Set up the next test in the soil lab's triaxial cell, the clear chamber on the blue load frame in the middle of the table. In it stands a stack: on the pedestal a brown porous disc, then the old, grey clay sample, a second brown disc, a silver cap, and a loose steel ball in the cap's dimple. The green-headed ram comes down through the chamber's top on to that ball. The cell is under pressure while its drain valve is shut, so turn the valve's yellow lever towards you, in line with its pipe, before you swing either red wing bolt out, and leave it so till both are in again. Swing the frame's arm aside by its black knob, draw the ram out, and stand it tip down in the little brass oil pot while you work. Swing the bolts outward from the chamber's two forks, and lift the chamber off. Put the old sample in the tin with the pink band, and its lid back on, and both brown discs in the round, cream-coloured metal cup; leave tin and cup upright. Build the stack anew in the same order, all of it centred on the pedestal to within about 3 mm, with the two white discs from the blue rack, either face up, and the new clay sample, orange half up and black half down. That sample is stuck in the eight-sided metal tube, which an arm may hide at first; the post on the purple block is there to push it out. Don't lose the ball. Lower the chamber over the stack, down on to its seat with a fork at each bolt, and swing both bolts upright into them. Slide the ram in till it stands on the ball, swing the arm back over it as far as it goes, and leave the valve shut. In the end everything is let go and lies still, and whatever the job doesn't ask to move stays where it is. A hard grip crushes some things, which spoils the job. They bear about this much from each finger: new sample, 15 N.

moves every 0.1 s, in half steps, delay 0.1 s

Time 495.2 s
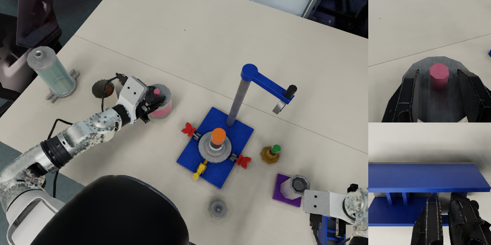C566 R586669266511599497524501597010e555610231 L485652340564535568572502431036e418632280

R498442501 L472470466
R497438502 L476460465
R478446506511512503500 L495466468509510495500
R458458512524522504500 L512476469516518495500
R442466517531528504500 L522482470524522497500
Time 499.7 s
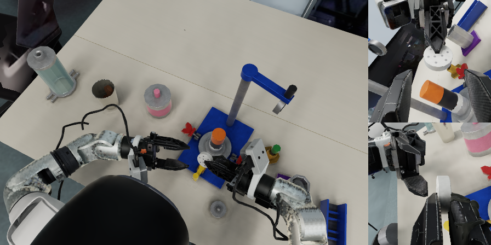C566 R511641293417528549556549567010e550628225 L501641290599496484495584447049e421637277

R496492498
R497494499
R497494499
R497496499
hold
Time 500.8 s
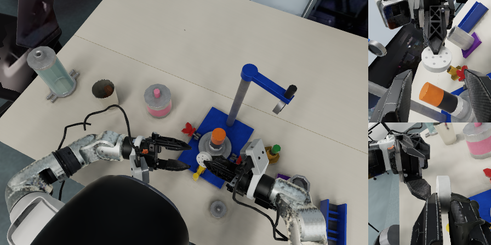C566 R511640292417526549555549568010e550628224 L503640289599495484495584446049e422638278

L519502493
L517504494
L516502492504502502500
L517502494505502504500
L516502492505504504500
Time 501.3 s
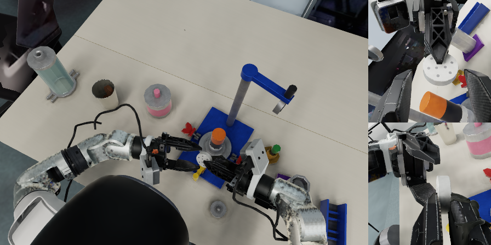C566 R511640292417526549555549568010e550628224 L507640289598497483493584446049e425639279

L517502494505504504500
L516504492
L511504495
L505504497
L502502496
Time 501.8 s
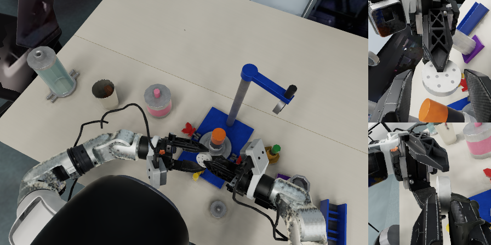C566 R511640292417526549555549568010e550628224 L510640288598498482492585447049e427640281

L500502496
L500502496
hold
hold
hold
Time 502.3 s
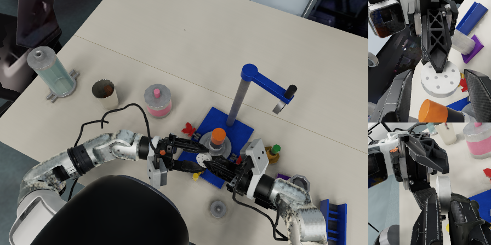C566 R511640292417526549555549568010e550628224 L510640288598499481491585448049e427640281

hold
L500500500500500500494
L500500500500500500494
L500500500500500500487
L500500500500500500487
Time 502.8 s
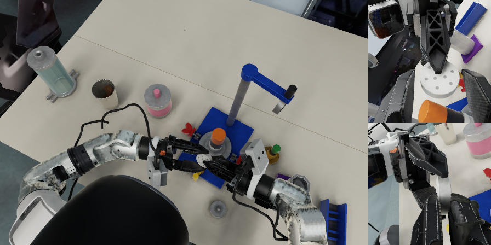C566 R511640292417526549555549568010e550628224 L511640288598499481491585448042e427640281

L500500500500500500487
L500500500500500500491
L500500500500500500494
R500500500500500500515 L500500500500500500494
R500500500500500500515 L500500500500500500504
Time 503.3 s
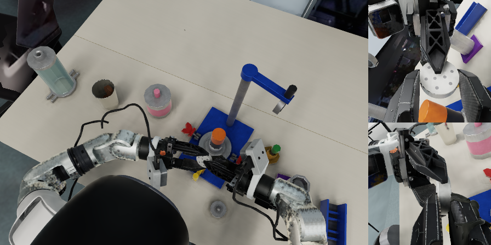C566 R511640292417526549555549568012e550628224 L510640288598499481491585448034e427640281

R500500500500500500510
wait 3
L496500500
L490500504
L486498504
L485496507
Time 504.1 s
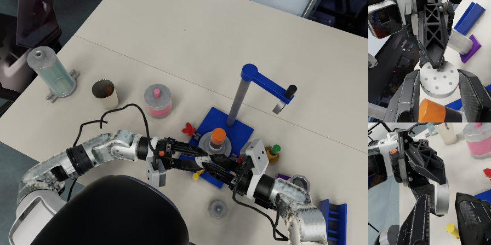C566 R511640292417526549555549568024e550628224 L510640287598500480490585449034e426639281

L498498515484494505500
L509498523470488512500
R512496493 L516500526461484517500
R527492486 L517500525458484519500
R534488479 L518500526459484521500
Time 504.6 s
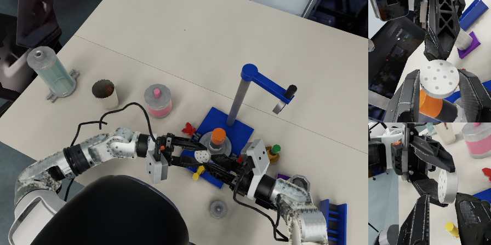C566 R512640292417526549556549567024e550628223 L510640291599504486488576436034e425638281

R533484477 L518504529459482521500
R527514467504506491506 L517504525459484521500
R522540456509514480506 L517504525460484520500
R511532468511512479500 L510504517471490513500
R512530474515514474507 L510504517471490513500
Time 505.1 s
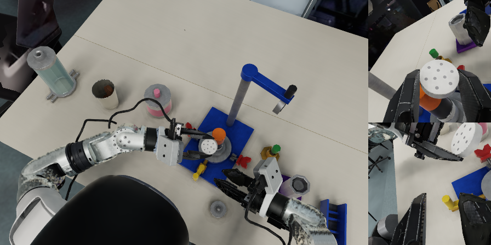C566 R518644284421530553561546565029e550626214 L514639296599516495487552416034e427637284

R515542467514516473507 L513502520469488514500
R513540468510514478500 L512498516476490510500
R513534471513512476507 L512500519472488512500
R517542466514516470507 L514500522469486514500
R514538470510514475500 L510498520475490513500
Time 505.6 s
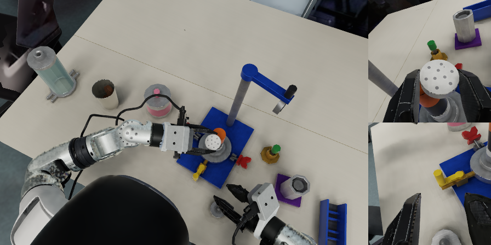C566 R520653277432537563573532560041e547627202 L517639300597525498489533406034e430637287

R512532474513512476507 L508502516477490512500
R511534472511512477507 L509500518476490510500
R510542466510512478500 L511498522476488510500
R506522482508506483500 L504502518482490509500
R505520485505504485507 L502502515486492508500
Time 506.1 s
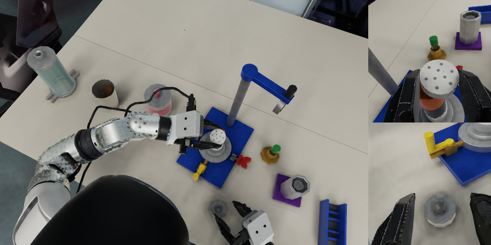C566 R522661270446542573583515553049e540627191 L520639303594533499493515401034e435635290

R505524481502506487507 L504498514487494506500
R504526479503506489500e473506479 L507496515489494505500
R503524482503506489500e475508482 L506498513489494505500
R504522483501504490500 L505496511490494504500
R502522480499502491500 L505496511492494502500
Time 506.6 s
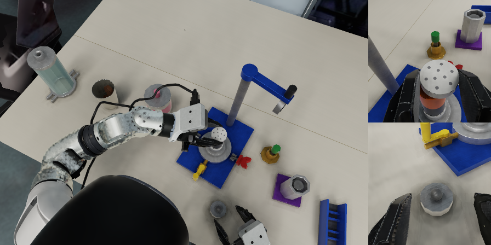C566 R523664267453542577587507550056e536628188 L521640304593537498496506400034e437635292

R501520483500504493500 L505496511492494502500
R501520483499504494500 L505494511492496502500
R499518487 L502494511495496503500
R498514489 L501494509
R496510490 L501494506
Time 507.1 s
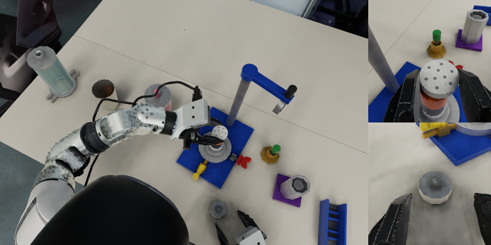C566 R524666265457543579588502547056e534628186 L522640306592540499498500400034e439634293

R495510491 L503492505
R495510491 L503492505
R495510491 L500494504
R495508491 L500498504
R497506495
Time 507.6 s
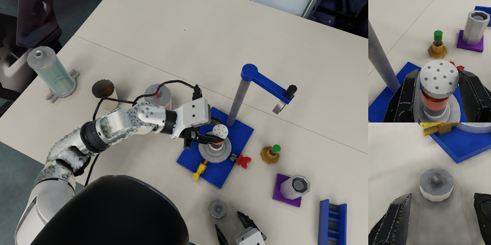C566 R524667265457544579588502547056e534628186 L522639306592540499499500400034e439634293

hold
hold
hold
hold
R492506514 L500506500
R486512523502500499500 L499510498
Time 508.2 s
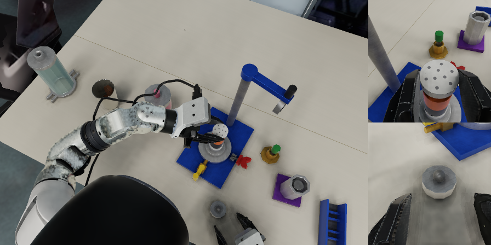C566 R524667264456544578588502548056e534628186 L522639306592540499499500400034e440634293

R483516527 L501514497501500497500
R489514513 L499512498
R490512511 L500510500
R493510511 L500510500
R491510515 L498512501
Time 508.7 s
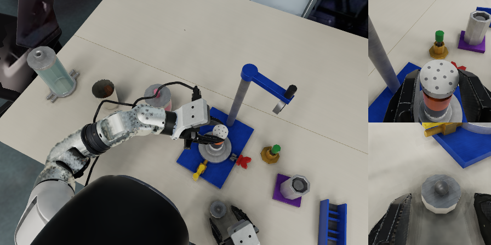C566 R521669269456544579588501548056e533631189 L522640306592538500500500400034e439635292

R491510512 L499510498
R491510512 L499510498
R491510512 L499512498
R493508511 L499510498
R496506505 L499508498
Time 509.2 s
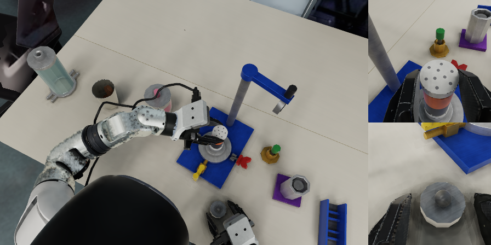C566 R520671272457544579588501548056e533634191 L522642307592538500500500400034e439636291

R498504501 L499506498
L499504498
L499504498
L499504498
L499504498
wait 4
R500498500500500500494 L500502500500500500517
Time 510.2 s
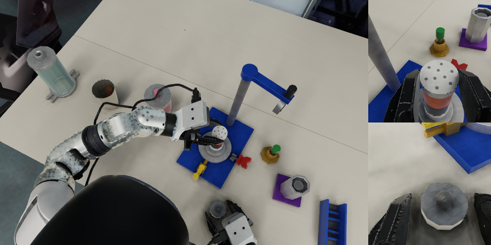C566 R519672272457544578588502548056e533635191 L522642306592538500500501400034e439636291

R498498501500500500494 L500502500498500501517
R498498501502500499487 L500500500500500500511
R498498501502500499487
R498498501503500501487 L501496502
R498498501501500502488 L501496502
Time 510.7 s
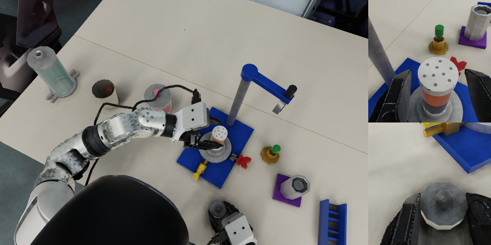C566 R519672272457545578588501547039e533635191 L522643306592539500500500400050e439636291

R500498500501500502490 L501496502
R502502499500500500494
R502502499500500500494
R502482499500500500494 L482488502
R499460498500500500504 L465478500
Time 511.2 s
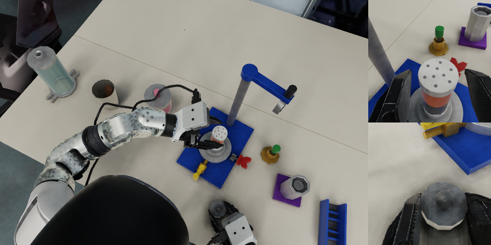C566 R519672272457544579588501547038e533634192 L522643306592539500500501400050e438636291

R498446508500498500500 L454470498
R497444523501498502500 L456466494
R500452526501496502500 L442476498500490496534
R500456523 L427490503505478492534
R501468516 L438494503506476491521
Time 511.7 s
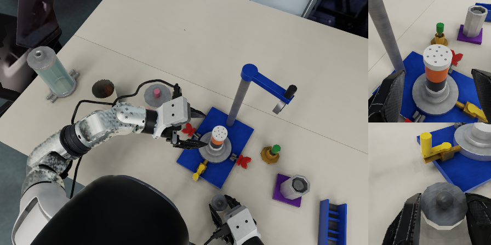C566 R519662275455544578587501550038e537632193 L510639307592539504504500400071e429633288

R501468516498498501500 L442486512510476489500
R501464521500496500500 L436488523512472488500
R502468518 L441494522509476492500
R501468516 L441492527511474491500
R502466518498498501500 L434494531513472490500
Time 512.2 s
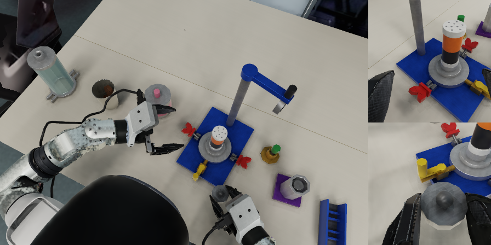C566 R519655279453544576585501552038e541631197 L496639310591533524524504403083e417634276

R502466518 L440502528510474494500
R503468517500498500500 L440498528512474493500
R503466517500498500500 L433500529512472493500
R503468517 L439502526510474494500
R503468517500498500500 L436500530510474494500
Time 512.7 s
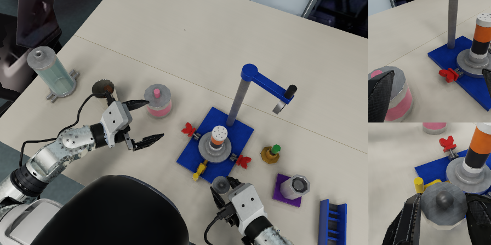C566 R518649283451544575584501554038e544631202 L483640316586525545544508411083e412634263

R504466518 L431504528510472494500
R504468518500498500500 L435510524507474496500
R503468517 L435508524507474496500
R505466520500498500500 L430508527509470495500
R509470518 L436510523507474496500e511514465
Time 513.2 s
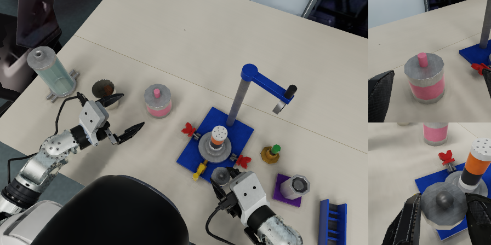C566 R518642286448544574582501557038e548629208 L469640322576516563562510422083e411636254

R510472520 L433510525507474496500
R509472523500500500500 L427512526507472496500
R508474521 L434512522505474497500
R507480524498500501500 L433512520505474497500
R505484527498498501500 L426514522504470495500
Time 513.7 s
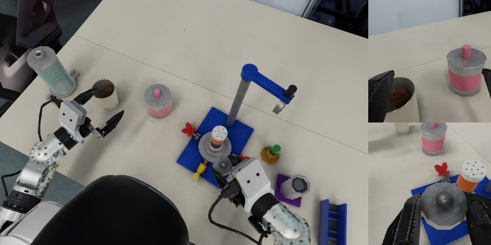C566 R518636290447544573581500559038e550627215 L455641328562507578577510438083e415639249

R507484526 L433514520504474495500
R506492529 L431512521504472495500
R507494534500498500500 L426512524507470496500
R505494532 L434512519504474495500
R509500534500498500500 L430512520505474497500
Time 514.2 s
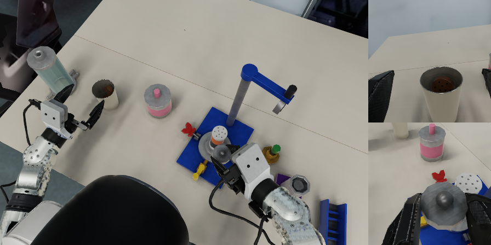C566 R518635296446544571580501560038e551626221 L441642334544499590590508456083e418642249

R505502539 L424512521504470495500
R507500538 L432514519504472495500
R506502536502498499500 L432514519504474495500
R506500536 L432512519505474497500
R506498536504498500500 L432512519503474498500
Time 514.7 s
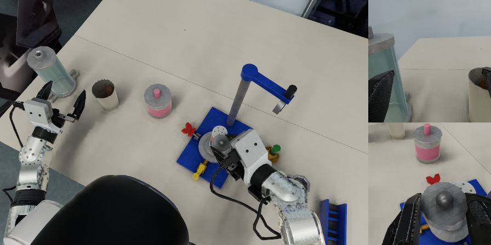C566 R518637303444545570579503562038e550626227 L427643340525492596597504475083e421645251

R507496526 L456512508500484500500
R506492522 L464510506500486500500
R504490521503498498500 L468506505500488500500
R505490523 L466506507500488500500
R504490521 L470508504500490500500
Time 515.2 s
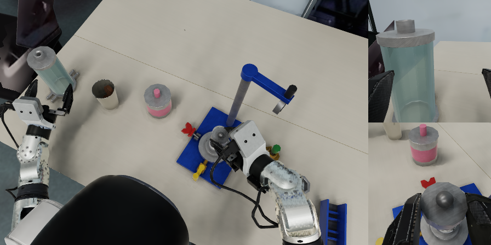C566 R518639307443545569578503563038e550626231 L418644343512489599599501489083e422646255

R504490518 L476504503501492502500
R503486517 L480504503501494502500
R504486514 L482504504499494503500
R504486514504498500500 L482504504499494503500
R504486514504498500500 L483504503499494503500
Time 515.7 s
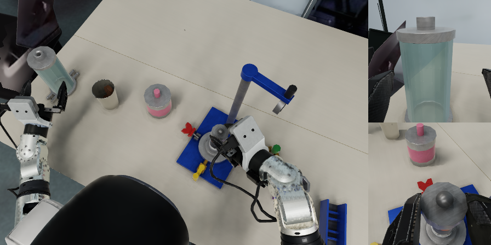C566 R518640309443546568578503563038e549626233 L413645345505487599600499495083e423647257

R504484514506498499500 L488502500
R502484511 L494502499
R502482508
R502482508
R502482508
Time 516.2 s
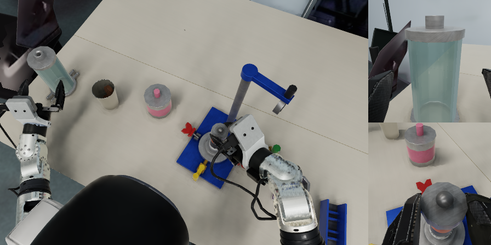C566 R518640310442545568577502564038e549626234 L412645345502487599600499498083e423647258

R502482508
R503486505
R502490503
R502494503
hold
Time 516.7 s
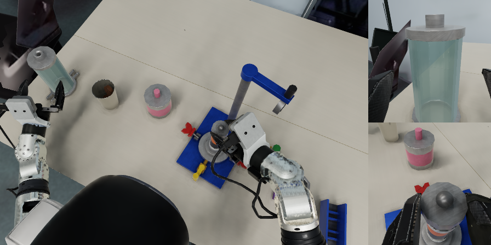C566 R518638311442544569577501564038e549626234 L411645345503487599600500497083e423646258

hold
hold
hold
R500504500 L499496522
R500508500 L499494540
R499512498 L499494548
